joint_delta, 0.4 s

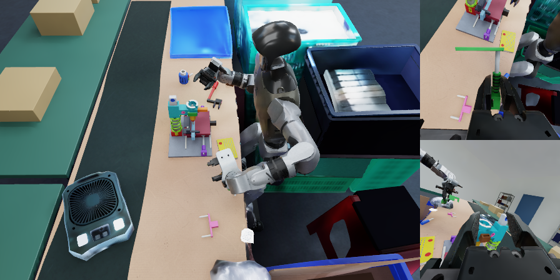R joints -10 -19 -17 -12 30 -11 70, 256 -98 227, 39 87 31, 79 -49 38, 45. L joints 55 95 48 2 -51 -2 -79, 182 255 150, 11 -64 -76, -95 -29 10, 13. Camera 260 737 948, -3 -61 -79, -100 5 0

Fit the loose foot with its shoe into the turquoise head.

R470522522470485498463501 L541508538490418514512487
